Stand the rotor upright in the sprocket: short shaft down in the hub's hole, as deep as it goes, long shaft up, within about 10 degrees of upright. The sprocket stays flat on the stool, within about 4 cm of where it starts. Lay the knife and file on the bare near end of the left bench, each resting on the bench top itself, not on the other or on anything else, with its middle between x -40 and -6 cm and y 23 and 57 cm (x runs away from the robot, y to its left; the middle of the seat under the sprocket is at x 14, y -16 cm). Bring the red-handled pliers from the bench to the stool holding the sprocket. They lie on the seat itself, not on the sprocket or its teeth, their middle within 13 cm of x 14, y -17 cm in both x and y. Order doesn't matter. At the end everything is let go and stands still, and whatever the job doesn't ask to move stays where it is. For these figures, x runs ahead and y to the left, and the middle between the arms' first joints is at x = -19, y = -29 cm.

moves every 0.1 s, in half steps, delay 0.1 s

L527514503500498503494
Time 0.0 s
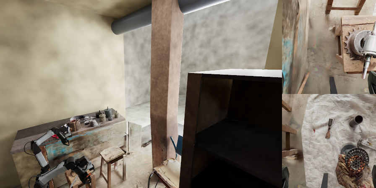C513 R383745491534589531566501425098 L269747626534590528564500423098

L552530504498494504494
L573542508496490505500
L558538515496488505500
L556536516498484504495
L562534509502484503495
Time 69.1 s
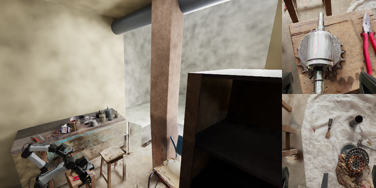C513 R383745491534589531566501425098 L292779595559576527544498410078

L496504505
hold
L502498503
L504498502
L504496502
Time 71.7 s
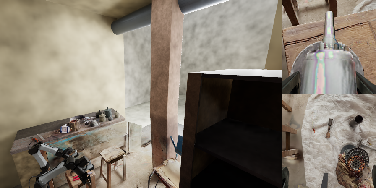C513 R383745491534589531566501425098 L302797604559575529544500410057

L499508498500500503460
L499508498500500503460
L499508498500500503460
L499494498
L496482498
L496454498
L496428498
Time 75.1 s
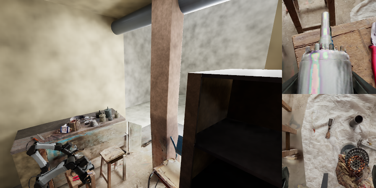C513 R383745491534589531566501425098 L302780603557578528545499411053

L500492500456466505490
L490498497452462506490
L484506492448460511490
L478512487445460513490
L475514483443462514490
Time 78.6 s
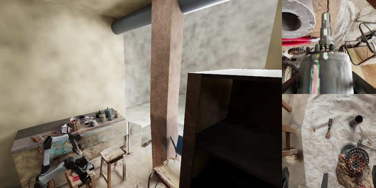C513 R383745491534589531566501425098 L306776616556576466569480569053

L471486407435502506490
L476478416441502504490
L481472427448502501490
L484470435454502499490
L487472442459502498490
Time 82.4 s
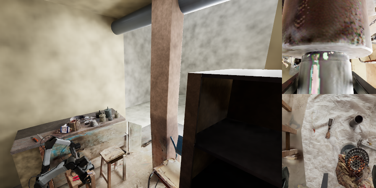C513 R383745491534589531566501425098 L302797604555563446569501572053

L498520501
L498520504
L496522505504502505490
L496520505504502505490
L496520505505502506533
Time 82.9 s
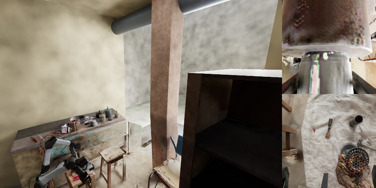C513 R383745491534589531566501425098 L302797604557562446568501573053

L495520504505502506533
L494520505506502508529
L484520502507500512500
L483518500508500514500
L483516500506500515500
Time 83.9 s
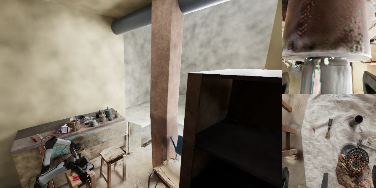C513 R383745491534589531566501425098 L301796606554564446570502572086

L450398539
L445392533
L456418515
L469452498
L479482485494502505500
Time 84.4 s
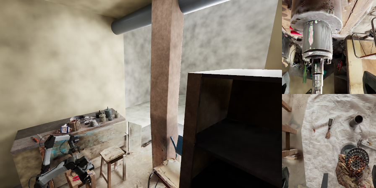C513 R383745491534589531566501425098 L294780616556564448569498573086

L488488491
L492490496
L496490498
L497490500
L498490501
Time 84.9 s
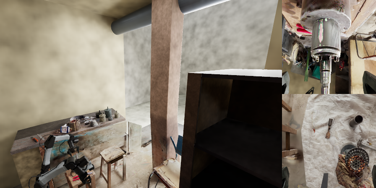C513 R383745491534589531566501425098 L292779614554564446570502572086

L500492503
L500492503
L501494504
L501496504
hold
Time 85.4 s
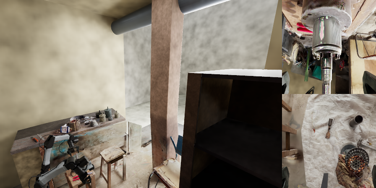C513 R383745491534589531566501425098 L292778613554564446570501572086

hold
hold
hold
hold
hold
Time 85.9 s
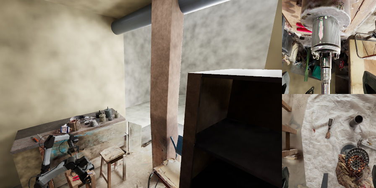C513 R383745491534589531566501425098 L292778614555564446569501572086

hold
hold
hold
hold
hold
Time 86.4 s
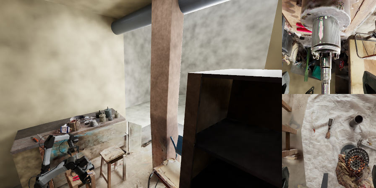C513 R383745491534589531566501425098 L292778614555564446569501572086

hold
hold
hold
hold
hold
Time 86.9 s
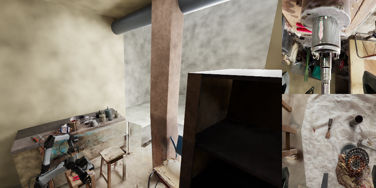C513 R383745491534589531566501425098 L292778614555564446569501572086

done
